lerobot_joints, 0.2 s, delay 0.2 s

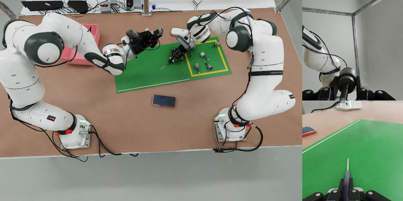R joints 11 54 6 -93 56 102 -147, 468 -160 17, -54 74 -40, 80 59 0, 10. L joints -23 30 -19 -125 -139 84 78, 423 -46 366, 14 -83 55, -9 54 84, 32. Camera -174 26 1018, 31 -2 -95, -4 -100 1
{"right_j1.pos": 10.8, "right_j2.pos": 54.4, "right_j3.pos": 6.0, "right_j4.pos": -92.6, "right_j5.pos": 56.2, "right_j6.pos": 102.3, "right_j7.pos": -147.1, "right_grip.pos": 12, "left_j1.pos": -22.6, "left_j2.pos": 29.7, "left_j3.pos": -19.4, "left_j4.pos": -125.0, "left_j5.pos": -139.3, "left_j6.pos": 83.9, "left_j7.pos": 78.4, "left_grip.pos": 36}

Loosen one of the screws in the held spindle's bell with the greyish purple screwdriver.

{"right_j1.pos": 10.9, "right_j2.pos": 53.8, "right_j3.pos": 5.9, "right_j4.pos": -93.2, "right_j5.pos": 56.0, "right_j6.pos": 102.7, "right_j7.pos": -146.8, "right_grip.pos": 38, "left_j1.pos": -22.6, "left_j2.pos": 29.7, "left_j3.pos": -19.4, "left_j4.pos": -125.0, "left_j5.pos": -139.3, "left_j6.pos": 83.9, "left_j7.pos": 78.5, "left_grip.pos": 0}
